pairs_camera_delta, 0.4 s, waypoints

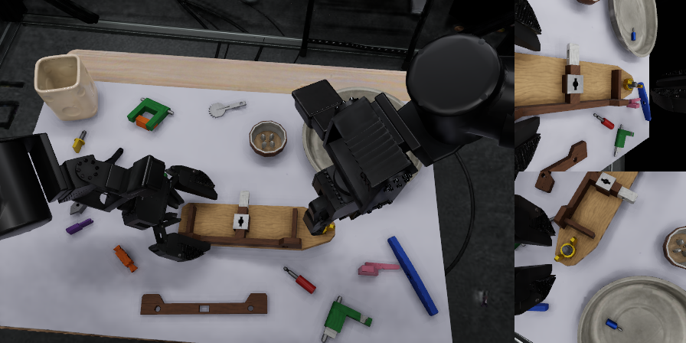R 119 75 648, 0 41 91, 91 -37 16, 25. L -71 91 735, 78 32 53, -9 91 -41, 82. Camera 759, 0 -41 -91

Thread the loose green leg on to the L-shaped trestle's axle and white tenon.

R: position x=+7 y=+24 z=+0 rotation rx=-0.3 ry=-2.6 rz=-5.3 grip=-1 | L: position x=-29 y=-13 z=-22 rotation rx=+0.0 ry=-0.2 rz=-0.4 grip=+1
